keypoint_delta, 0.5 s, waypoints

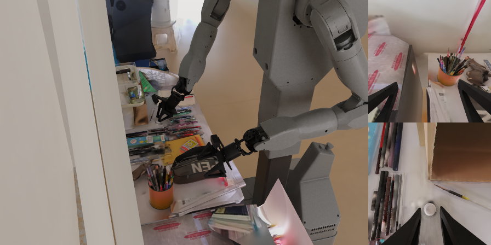R -123 1443 1777, -60 79 -15, -25 -1 97, 28. L 72 1213 1207, -88 43 -22, -24 0 97, 89. Base. Head -25 62. Camera 1469, 0 64 77, 100 0 0

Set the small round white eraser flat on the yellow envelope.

R496503499502499496499499505 L500500500501500496499500504 B500500500 E500500
